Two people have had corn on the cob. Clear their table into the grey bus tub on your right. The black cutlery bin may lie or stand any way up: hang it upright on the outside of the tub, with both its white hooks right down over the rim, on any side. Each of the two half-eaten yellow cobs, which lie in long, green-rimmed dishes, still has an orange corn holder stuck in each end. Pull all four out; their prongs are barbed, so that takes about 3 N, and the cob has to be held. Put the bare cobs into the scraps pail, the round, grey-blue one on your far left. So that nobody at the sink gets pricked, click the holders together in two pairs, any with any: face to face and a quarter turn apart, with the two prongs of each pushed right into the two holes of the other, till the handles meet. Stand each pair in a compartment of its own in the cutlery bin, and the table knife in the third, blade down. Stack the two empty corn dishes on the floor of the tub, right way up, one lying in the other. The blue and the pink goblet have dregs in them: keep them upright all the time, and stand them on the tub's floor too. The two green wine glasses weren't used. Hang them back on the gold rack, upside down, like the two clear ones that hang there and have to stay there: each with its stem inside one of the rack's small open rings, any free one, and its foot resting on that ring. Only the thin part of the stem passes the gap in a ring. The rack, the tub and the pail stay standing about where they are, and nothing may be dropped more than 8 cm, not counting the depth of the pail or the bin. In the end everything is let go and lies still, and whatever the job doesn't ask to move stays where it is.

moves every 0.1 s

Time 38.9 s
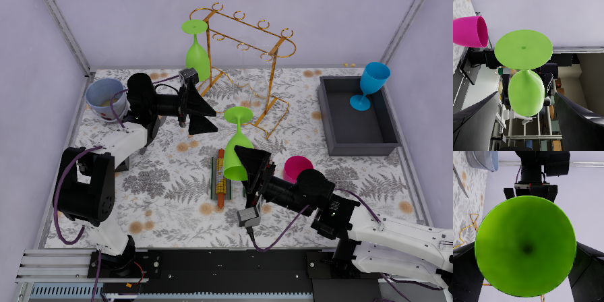C560 R504665342408502539498400500078 L493664368600499493499400496066

L499504498494502501500
L499504498494501501500
L499504498494501501500
L499505499495501501500
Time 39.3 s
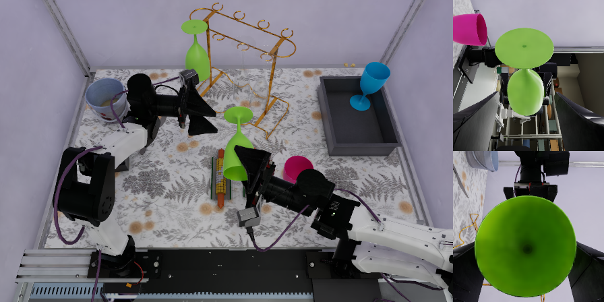C560 R504665342408502539498400500078 L493664368600499492499400498066

L499503499496501501500
L499503500497501501500
L500503501
L500502501
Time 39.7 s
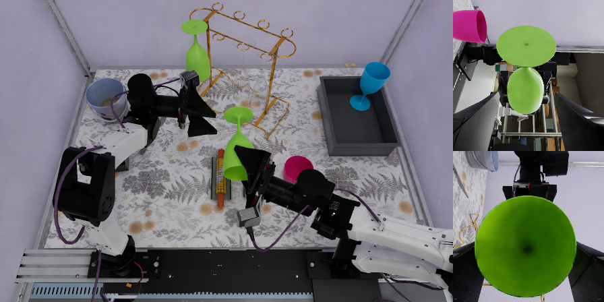C560 R504665342408502539498400500078 L493665368600500491500400501066

hold
hold
hold
hold
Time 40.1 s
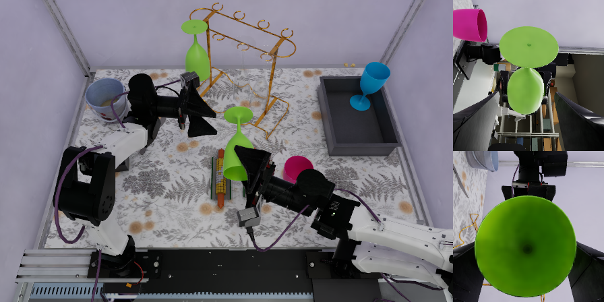C560 R504665342408502539498400500078 L493665368600500491500400503066

hold
L503499500502497500500
L506499500502494500500
L514498498502488499500
